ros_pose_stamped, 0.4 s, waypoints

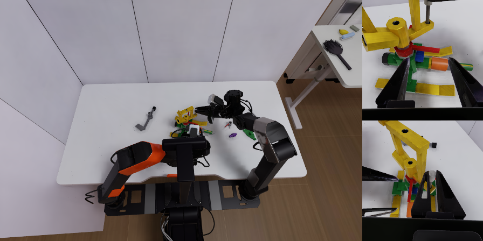R 337 -85 156, 31 89 -33, 95 -33 1, 10. L 267 -66 98, 91 -17 -37, -18 -98 0, 59. Camera -144 24 921, 49 -3 -87, -5 -100 1
right_pose: {position: {x: 0.3369, y: -0.0850, z: 0.1556}, orientation: {x: -0.662, y: -0.475, z: -0.474, w: 0.334}}
right_gripper: {position: 0.0104}
left_pose: {position: {x: 0.2672, y: -0.0663, z: 0.0979}, orientation: {x: 0.824, y: -0.074, z: 0.559, w: 0.052}}
left_gripper: {position: 0.0586}

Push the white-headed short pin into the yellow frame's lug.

right_pose: {position: {x: 0.3371, y: -0.0860, z: 0.1506}, orientation: {x: -0.664, y: -0.473, z: -0.474, w: 0.333}}
right_gripper: {position: 0.0000}
left_pose: {position: {x: 0.2671, y: -0.0662, z: 0.0979}, orientation: {x: 0.824, y: -0.074, z: 0.559, w: 0.052}}
left_gripper: {position: 0.0601}
